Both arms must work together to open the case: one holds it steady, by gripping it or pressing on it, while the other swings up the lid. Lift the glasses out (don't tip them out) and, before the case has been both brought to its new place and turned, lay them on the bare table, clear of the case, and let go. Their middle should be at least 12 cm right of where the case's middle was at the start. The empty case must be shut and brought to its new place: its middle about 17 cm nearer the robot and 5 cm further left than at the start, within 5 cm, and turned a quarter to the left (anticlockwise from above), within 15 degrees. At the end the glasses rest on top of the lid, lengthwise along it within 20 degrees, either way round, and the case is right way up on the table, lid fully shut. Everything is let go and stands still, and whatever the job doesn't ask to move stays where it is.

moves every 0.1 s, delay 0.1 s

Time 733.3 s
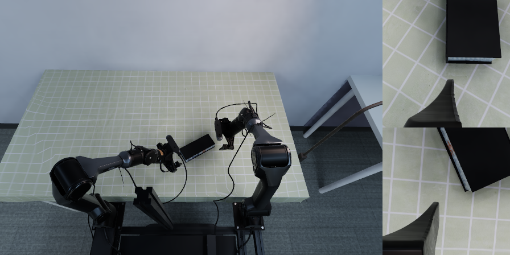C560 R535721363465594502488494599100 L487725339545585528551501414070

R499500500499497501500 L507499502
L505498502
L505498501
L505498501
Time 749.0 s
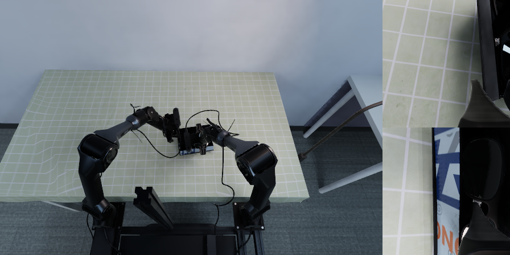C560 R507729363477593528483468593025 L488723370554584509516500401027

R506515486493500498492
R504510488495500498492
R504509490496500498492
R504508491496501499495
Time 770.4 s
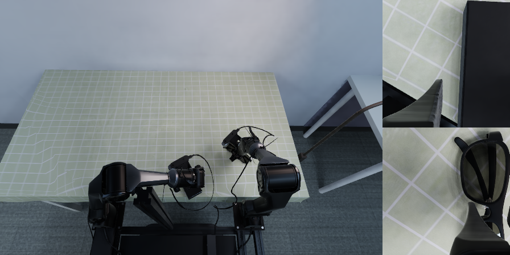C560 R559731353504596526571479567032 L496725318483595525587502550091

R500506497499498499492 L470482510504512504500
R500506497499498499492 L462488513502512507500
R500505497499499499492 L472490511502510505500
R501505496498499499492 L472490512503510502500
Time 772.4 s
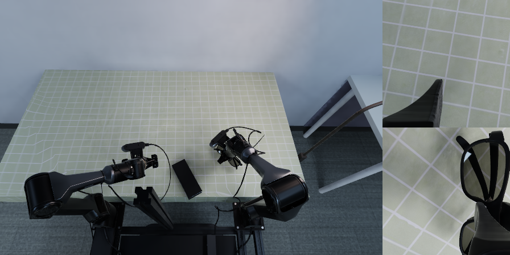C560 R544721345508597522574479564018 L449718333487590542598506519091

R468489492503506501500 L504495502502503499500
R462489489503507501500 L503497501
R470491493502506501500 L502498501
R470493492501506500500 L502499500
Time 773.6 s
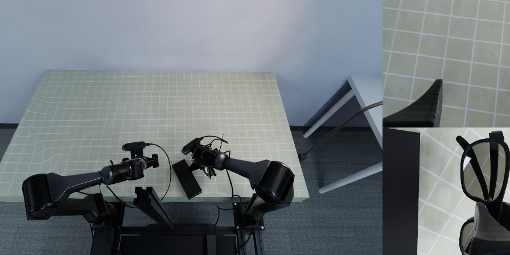C560 R515719334513597523582477553018 L450717334489589544599504516091

R489494499501503501500
R490493500
R490493500
R490493499501502500500
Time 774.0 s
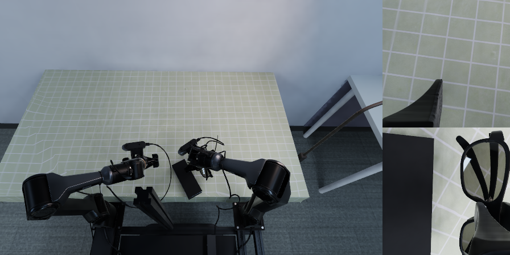C560 R512719333513597523583477551018 L450717334490589544599504516091

R490494499501503500500
R493494501
R496494502
R498493503
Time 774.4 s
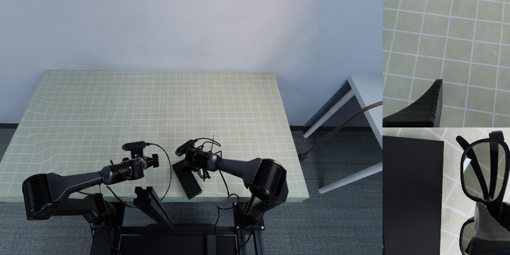C560 R510719332514596522583477550018 L450717334490589544599504516091

R499493503
R498493503
R498493503
R499495502
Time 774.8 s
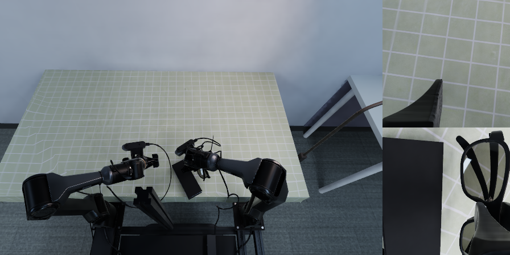C560 R510719333514596523584476549018 L450717334490589544599504516091

R500497501
R500498501
R499498501
R500498501
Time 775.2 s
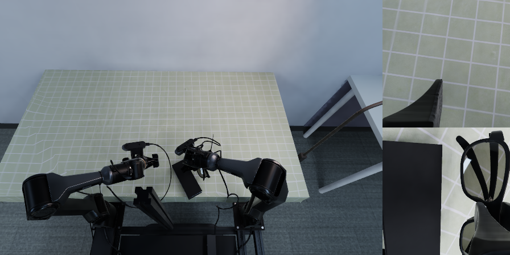C560 R509718333514596523584476549018 L450717334490589544599504516091

hold
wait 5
R492498491
R483497482500501500500
R475497473500502500500
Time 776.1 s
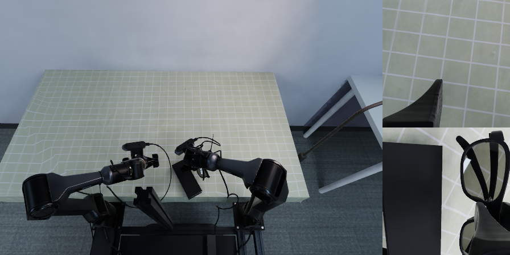C560 R508717332514596523584476548018 L450717334490589544599504516091

R471500469500503500500
R479503476500503499500
R484514481499503499500
R487523485499503499500
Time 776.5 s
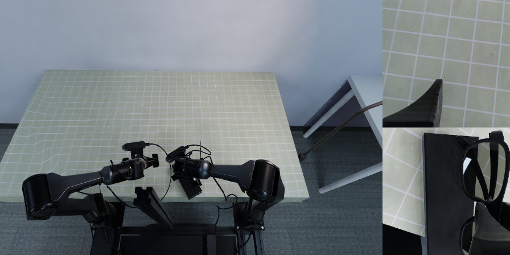C560 R500716324513596524585476547018 L450717334490589544599504516091

R490525489
R493523494
R497516497500500500528
R500511498500500499528
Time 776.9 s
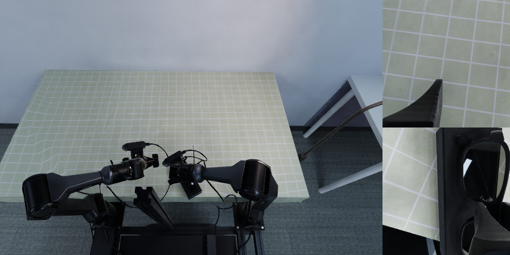C560 R497722321514596524586476544023 L450717334490589544599504516091

R501508497500500499516
R502507497
R502507497
R502507497
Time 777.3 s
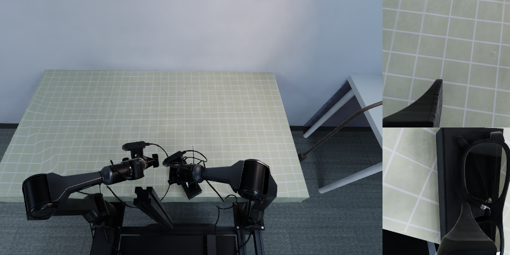C560 R497722321514596524587476543044 L450717334490589544599504516091

R501506498
R500502499499499499505
R500498499499499500505
R506476500500499505508
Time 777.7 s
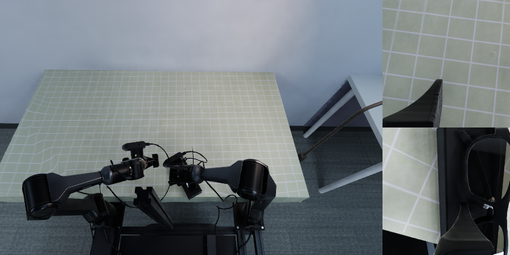C560 R497724321515596524586476544048 L450717334490589544599504516091

R511454499500500511506
R529446499499500515508
R545450498498501516506
R537471497498500510500
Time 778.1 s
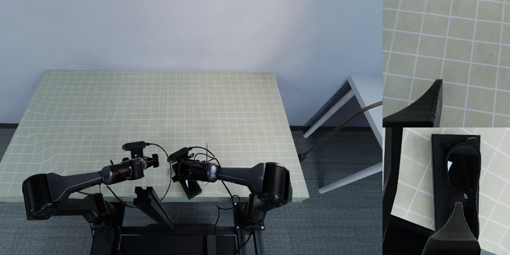C560 R502710321502597525589487545058 L450717334490589544599504516091

R520487497498500505500
R506496497
R502498497
R502498497
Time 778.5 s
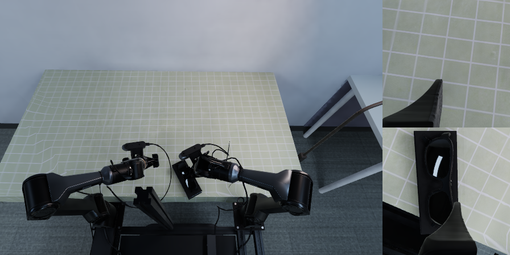C560 R509705321496597524589493545059 L450717334490589544599504516091

R501498498
R501498498
hold
hold
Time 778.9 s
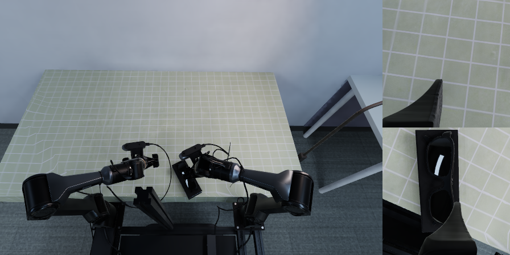C560 R509705321495597524589494545059 L450717334490589544599504516091

hold
hold
hold
hold
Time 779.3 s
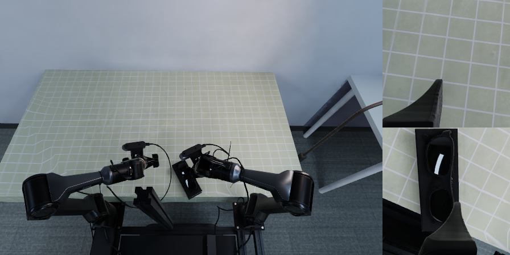C560 R509705320495597523589494545059 L450717334490589544599504516091

hold
hold
hold
hold
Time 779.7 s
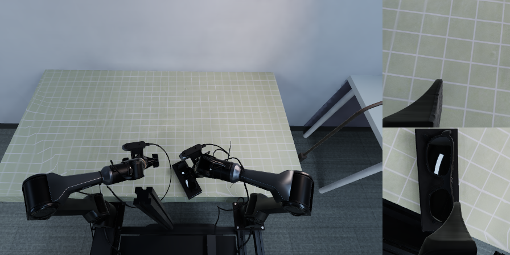C560 R509705320495597523589494544059 L450717334490589544599504516091

hold
hold
hold
hold
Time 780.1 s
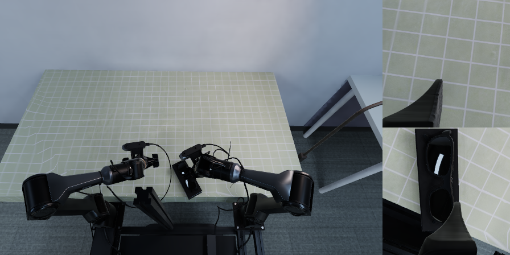C560 R509705320495597523589494544059 L450717334490589544599504516091

hold
hold
hold
hold
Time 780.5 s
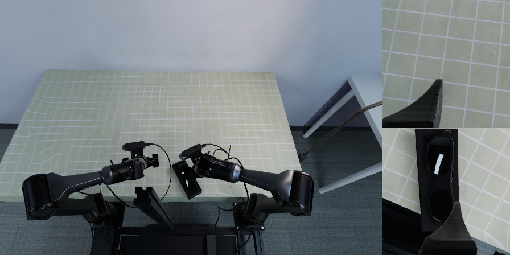C560 R509705320495597523589494544059 L450717334490589544599504516091

done
